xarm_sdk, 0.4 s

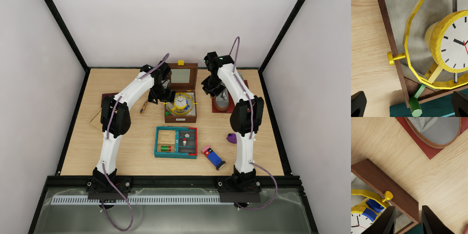R 422 -189 163, 10 1 -99, -71 -70 -8, 27. L 400 47 123, 4 -23 -97, -17 -96 22, 89. Camera -179 -1 961, 50 -1 -86, 0 -100 1
right.set_servo_cartesian([421.8, -188.9, 162.7, -175.3, -3.6, -45.5])
right.set_gripper_position(246)
left.set_servo_cartesian([400.2, 47.2, 123.3, 167.1, -4.8, -9.2])
left.set_gripper_position(815)

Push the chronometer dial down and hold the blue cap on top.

right.set_servo_cartesian([421.8, -188.9, 162.6, -175.4, -3.6, -45.4])
right.set_gripper_position(242)
left.set_servo_cartesian([423.3, 33.5, 102.7, 161.8, -5.1, 0.2])
left.set_gripper_position(818)
